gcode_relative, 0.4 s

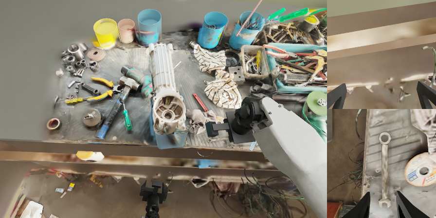R 746 17 56, 1 1 -100, 98 22 1, 33. L 595 279 -403, 77 6 -63, -3 -99 -13, 89. Base. Camera 508 231 686, 44 4 -90, 12 -99 1

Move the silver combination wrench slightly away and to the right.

T1 G91 G1 X1.3 Y2.4 Z-38.7 A-0.4 B1.4 C0.3 S34.9
T2 G91 G1 X0.0 Y0.0 Z0.0 A0.0 B0.0 C0.0 S89.1
